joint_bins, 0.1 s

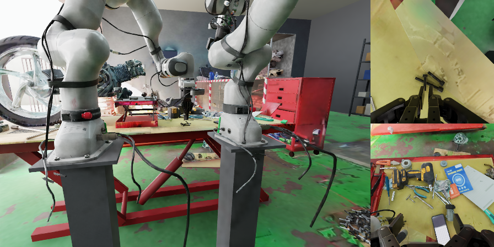R joints -6 -62 -5 -160 0 124 -9, 349 -352 384, 46 1 -89, -1 -100 -2, 90. L joints -35 24 -20 -127 16 148 71, 310 -153 40, 0 0 -100, -67 74 0, 12. Camera -685 87 233, 95 -22 -22, -23 -97 0

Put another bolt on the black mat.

128 128 128 128 128 128 128 255 128 129 128 128 128 128 128 35
